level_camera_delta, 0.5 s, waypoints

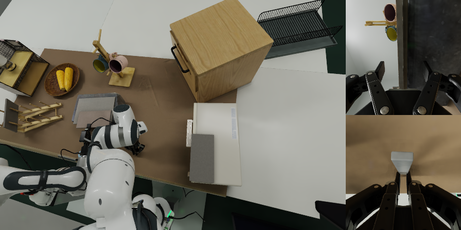R -349 900 109, -12 89 -44, 97 0 -25, 14. L -568 798 246, 1 1 100, -1 100 -1, 70. Camera 921, -14 93 34, 99 15 0

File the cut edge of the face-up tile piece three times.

R500502503501500499486 L499496500501500498499
